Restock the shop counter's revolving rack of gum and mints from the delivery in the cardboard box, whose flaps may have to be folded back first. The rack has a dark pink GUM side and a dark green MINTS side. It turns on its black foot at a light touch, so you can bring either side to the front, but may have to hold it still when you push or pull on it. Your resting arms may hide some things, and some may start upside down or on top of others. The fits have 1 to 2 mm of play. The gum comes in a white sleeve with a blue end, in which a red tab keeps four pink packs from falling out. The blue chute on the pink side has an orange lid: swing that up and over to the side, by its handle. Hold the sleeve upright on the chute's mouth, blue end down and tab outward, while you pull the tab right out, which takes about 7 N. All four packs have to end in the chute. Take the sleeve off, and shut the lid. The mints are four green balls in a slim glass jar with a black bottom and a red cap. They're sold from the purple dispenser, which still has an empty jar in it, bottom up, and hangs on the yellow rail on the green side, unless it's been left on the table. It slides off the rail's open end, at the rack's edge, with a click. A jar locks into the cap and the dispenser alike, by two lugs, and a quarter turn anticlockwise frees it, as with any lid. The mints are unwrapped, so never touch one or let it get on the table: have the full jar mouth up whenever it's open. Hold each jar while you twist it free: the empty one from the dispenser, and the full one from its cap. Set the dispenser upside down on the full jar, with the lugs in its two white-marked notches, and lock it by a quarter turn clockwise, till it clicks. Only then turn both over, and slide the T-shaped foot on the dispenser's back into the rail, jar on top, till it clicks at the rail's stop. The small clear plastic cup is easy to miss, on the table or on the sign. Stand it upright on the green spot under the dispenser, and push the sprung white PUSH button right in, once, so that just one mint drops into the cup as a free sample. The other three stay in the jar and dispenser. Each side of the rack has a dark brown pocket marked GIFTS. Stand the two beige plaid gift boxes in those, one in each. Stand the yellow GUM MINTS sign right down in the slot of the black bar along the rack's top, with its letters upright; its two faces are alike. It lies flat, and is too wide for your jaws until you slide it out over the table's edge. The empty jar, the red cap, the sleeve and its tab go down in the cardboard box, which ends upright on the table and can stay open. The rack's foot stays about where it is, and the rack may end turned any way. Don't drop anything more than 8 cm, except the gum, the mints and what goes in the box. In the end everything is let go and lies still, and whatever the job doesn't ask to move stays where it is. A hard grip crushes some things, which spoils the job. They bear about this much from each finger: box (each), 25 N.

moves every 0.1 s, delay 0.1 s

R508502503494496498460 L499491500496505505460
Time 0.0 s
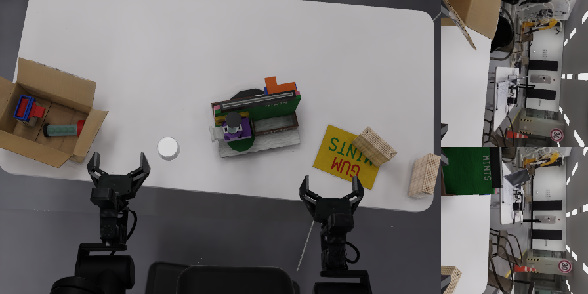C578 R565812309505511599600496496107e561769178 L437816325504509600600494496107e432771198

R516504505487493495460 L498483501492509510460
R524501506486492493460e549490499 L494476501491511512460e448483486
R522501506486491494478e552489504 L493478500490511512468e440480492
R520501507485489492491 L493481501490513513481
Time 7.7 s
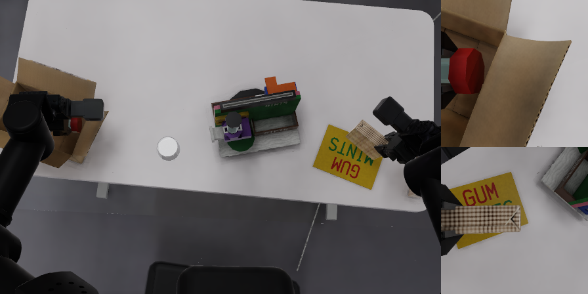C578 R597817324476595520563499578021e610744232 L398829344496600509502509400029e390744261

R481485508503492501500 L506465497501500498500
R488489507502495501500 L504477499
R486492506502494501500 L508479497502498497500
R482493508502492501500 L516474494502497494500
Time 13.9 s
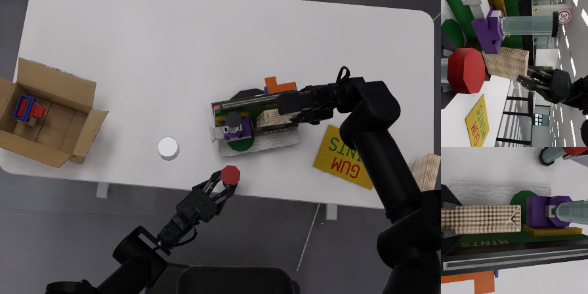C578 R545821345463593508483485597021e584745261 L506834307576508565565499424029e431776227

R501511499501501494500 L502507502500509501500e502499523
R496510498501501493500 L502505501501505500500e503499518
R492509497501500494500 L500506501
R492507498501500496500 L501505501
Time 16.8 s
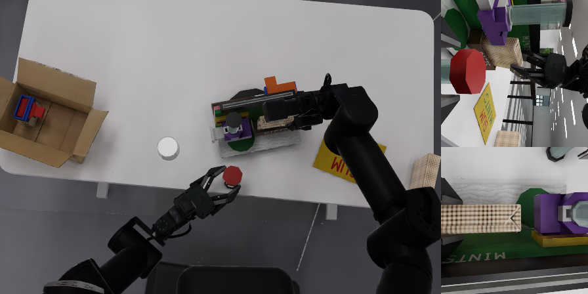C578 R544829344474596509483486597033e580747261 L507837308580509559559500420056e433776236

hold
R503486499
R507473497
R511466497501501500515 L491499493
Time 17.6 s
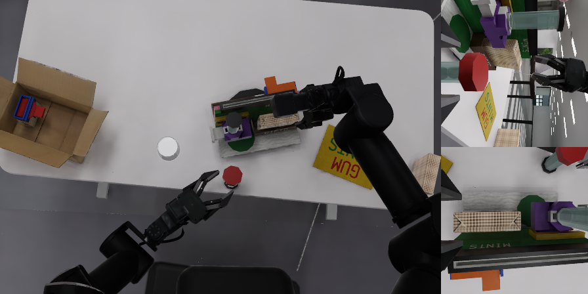C578 R546811341474596509482486597048e591745256 L500836304578510562563498422063e423774228

R492499479500502504500 L483497484490489500508
R487510475499504507500 L487497487488487500500
R484518473497505512500 L493494489486487500500
R483519474496506516500 L494492491485488501500
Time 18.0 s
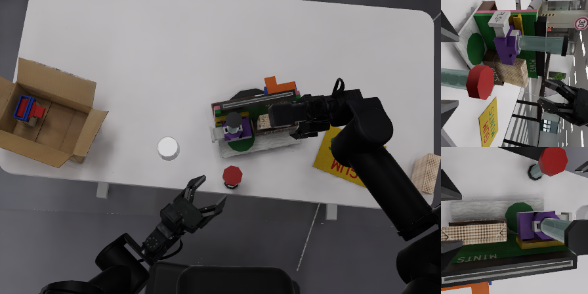C578 R540813334464593510488484598048e594748250 L495835301565522572575488435068e413771220

R486520475496506515500 L497488494484491501500e474487490
R485521475497506514500 L499488496483493502500e476487496
R484521476497506514500 L503486498483496504500
R484522475497505514500 L504484500483497504500
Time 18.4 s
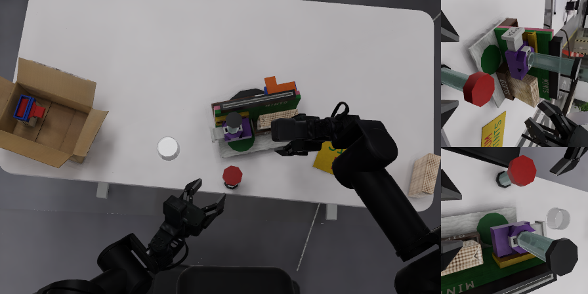C578 R532820325445583512500486599048e594755241 L495832299555544571583477450068e404767218

R485523476497505513500 L505482504484499505500
R484523476496506513500 L506483506484501506500
R482522476496506514500 L507481509486504508500
R482522476496505514500 L508481512487506509500
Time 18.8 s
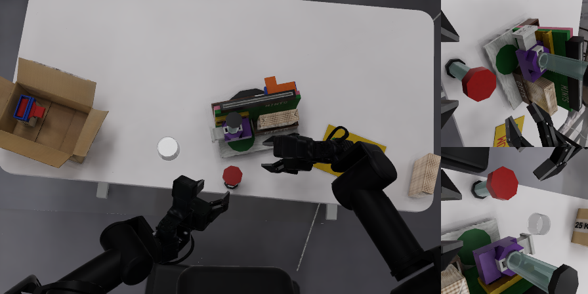C578 R525827317430570514510490599048e591760233 L497827299549567556586474456068e402766225

R483522475496506514500 L508482514488507509500
R483521476497506515500 L509482515490507509500
R484520476497506515500 L509485514491508510500
R487518479496506513500 L508488513493507508500
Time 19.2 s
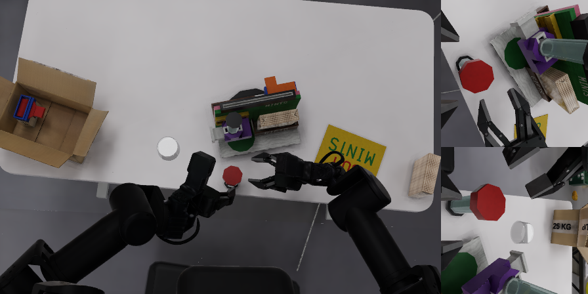C578 R517834309418554519519495598048e587765227 L499823300542583536584479450068e408767239

R490514483497504510500 L506490513495505506500
R495508491498502505500 L506493510494508508500
R499504497 L507494509493511511500
L508492512493511512500
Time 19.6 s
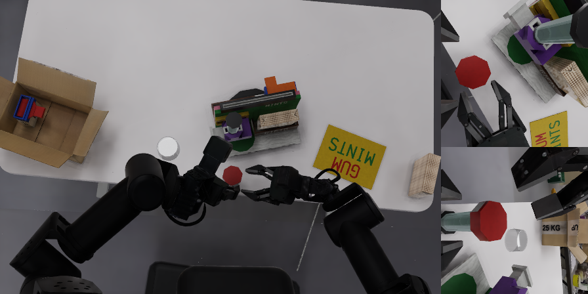C578 R514837305414547520523500597048e583768224 L502820303532593520579486440068e419767254

L508493511493512512500
L506495509497507506500e509484533
L505497508498507506500e506480534
L500500505495512512500
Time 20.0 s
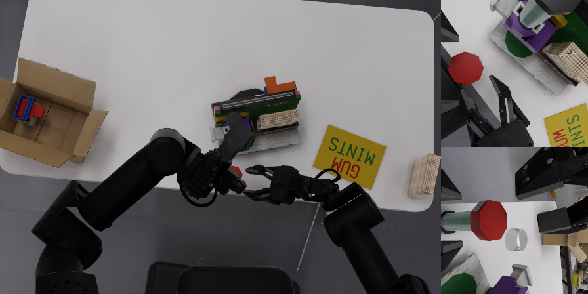C578 R514837305414547520523500597048e583768224 L504819304524597511573490432068e428762267

L503499508495514513500
L506498509496514512500
L504500507497514512500e527467536
L504501506497514512500e529465533
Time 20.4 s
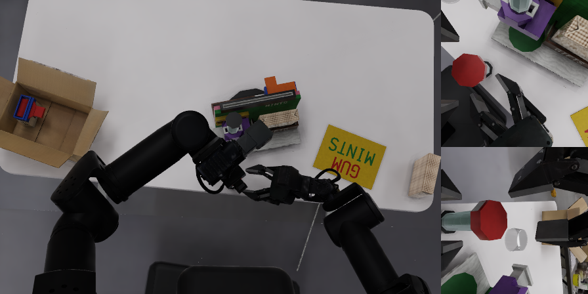C578 R514837305414547520523500597048e583768224 L506820305507600500558496419068e437754279

L499499508499508508500
L501498506501502503500
hold
hold
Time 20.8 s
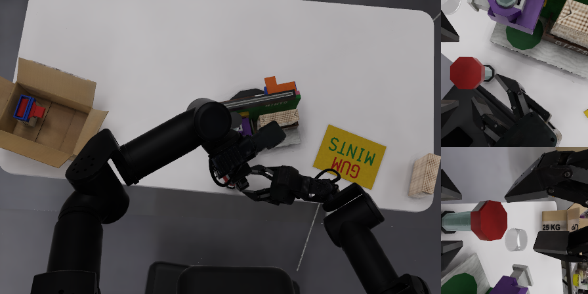C578 R514838304414547520523500597048e583768224 L506819307500600500552500415068e443747285

hold
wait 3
L501510500
L501519500
L502517496
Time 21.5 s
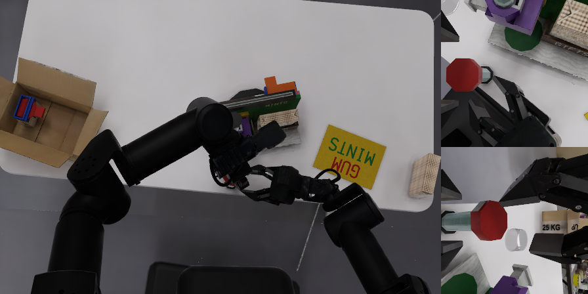C578 R514838304414547520523500597048e583768224 L506823308500600501552501415068e443747285

L501514496e498493505
L501513498e497489508
L496510503
L498508502
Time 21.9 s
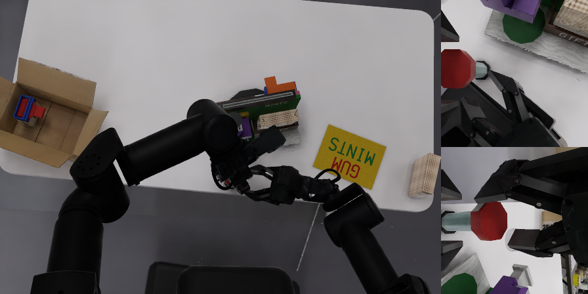C578 R514838304414547520523500597048e583768224 L506828307500600500552500415068e443746286

L499508500
L500505500e499490507
L500505499e499488509
L495505504
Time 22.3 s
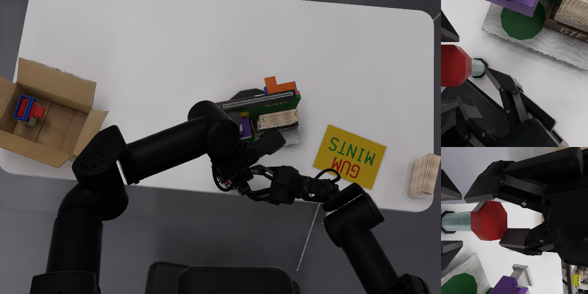C578 R514838304414547520523500597048e583768224 L507831306500600500553499415068e444745287

L498507502
L499505500500501500460
L500502499500501500460e500496503
L500500500500500500460e500496503
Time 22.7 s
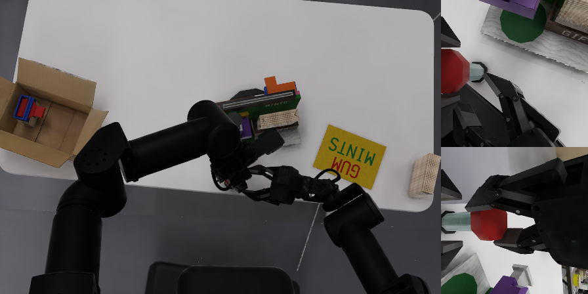C578 R514838304414547520523500597048e583768224 L506833307500600500552500415048e444743288

L499500500500500500460
L499500500500500500460
L500500500500500500460
hold
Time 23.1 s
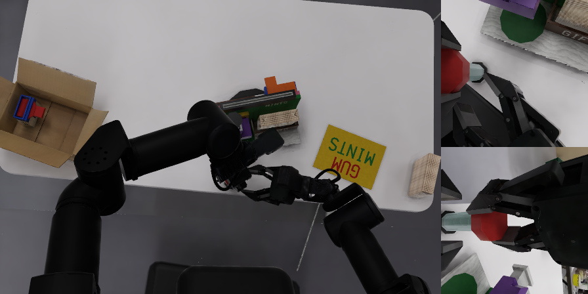C578 R514838304414547520523500597048e582768225 L506833307500600500552500415048e444743288

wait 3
R492506502500501499500
R486511504
R486509503
R489506504
R490505504
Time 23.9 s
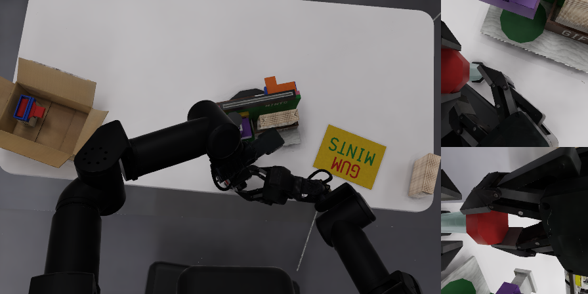C578 R509842305414547521524500597048e578769227 L506833307500600500552500415048e444743288

R490504504
R492503504
R493503503
R496501502
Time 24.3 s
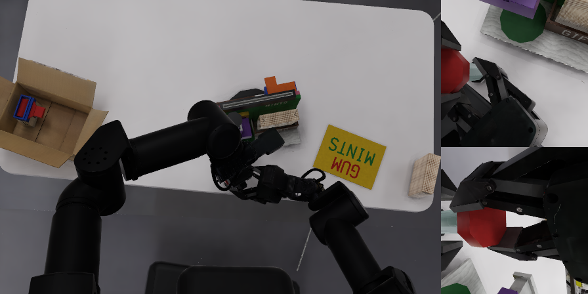C578 R506843306414547521524500597048e575770229 L506833307500600500552500415048e444743288

R496501503
R495502503
R494502503
R497501502501501500460
